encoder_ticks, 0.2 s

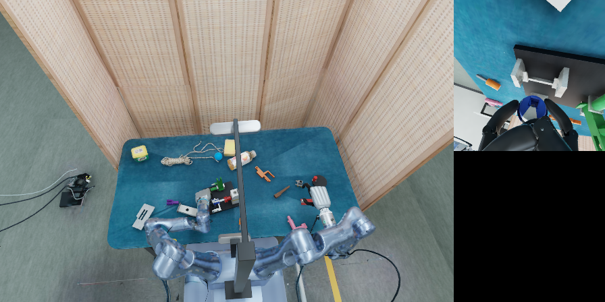R joints 20 -70 -21 -92 -78 105 3, 319 -365 194, 36 71 -60, 85 0 52, 48, tips -35 95 119, -52 130 136, -52 87 95, -55 85 65, -70 83 53. L joints -41 -111 -42 -110 4 87 74, 348 91 64, -8 -69 -72, 94 18 -28, 34, tips 21 100 116, 45 123 139, 38 76 82, 48 74 63, 62 70 51. Camera -181 36 1406, 54 -2 -84, -6 -100 -1
2272,1252,1813,1002,1160,3243,2077,48,-35,95,119,-52,130,136,-52,87,95,-55,85,65,-70,83,53,1584,790,1566,794,2092,3039,2894,34,21,100,116,45,123,139,38,76,82,48,74,63,62,70,51

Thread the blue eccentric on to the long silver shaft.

2272,1252,1813,1002,1160,3243,2077,54,-35,95,119,-52,130,136,-52,87,95,-55,85,65,-70,83,53,1570,795,1574,796,2086,3041,2881,0,21,99,116,45,123,139,38,76,82,48,74,63,62,70,51
